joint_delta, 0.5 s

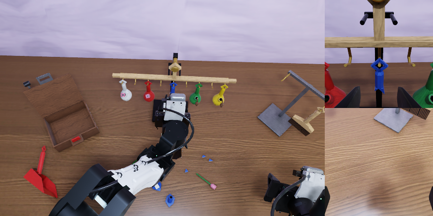R joints -18 24 28 -43 -5 -4, 203 -299 184, 76 -15 -63, -20 -98 0, 96. L joints -40 108 52 48 -36 -5, 448 19 203, 99 -4 -12, -4 -100 -1, 40. Camera 66 59 849, 47 -1 -88, 1 -100 2

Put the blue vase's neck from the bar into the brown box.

L535568585486535507501
